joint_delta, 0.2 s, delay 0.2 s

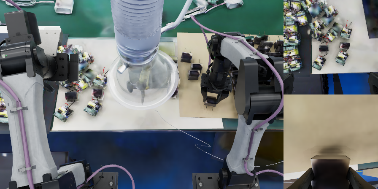R joints 3 119 83 -75 -3 15, 291 -203 38, -37 3 -93, -20 -98 5, 40. L joints 13 74 90 -80 6 12, 268 274 293, 45 0 -89, -1 -100 0, 90. Camera -86 44 909, 41 0 -91, 1 -100 0

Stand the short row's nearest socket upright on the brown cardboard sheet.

R496629623324437463490
